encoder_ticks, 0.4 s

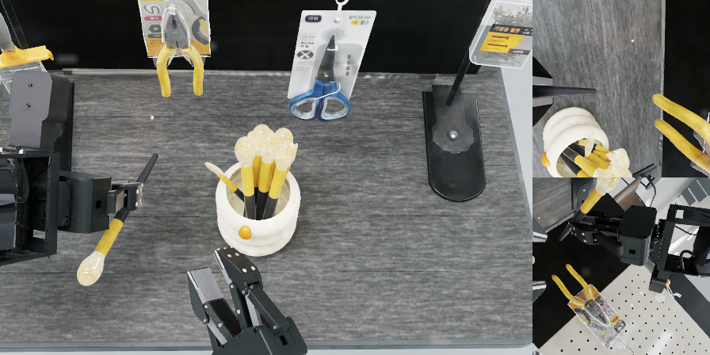R joints -32 -26 93 -96 1 18 -56, 409 71 181, 87 48 10, 26 -62 74, 36. L joints -24 42 -29 -95 83 55 20, 508 182 150, 48 -42 -77, -25 -91 34, 12. Camera 153 29 875, 47 -1 -88, 3 -100 3
1687,1749,3109,950,2058,2255,1414,36,1776,2524,1713,970,2998,2676,2281,12

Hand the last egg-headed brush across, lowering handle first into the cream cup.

1614,1811,3215,1064,2248,2319,1390,37,1720,2487,1714,969,3092,2761,2268,0
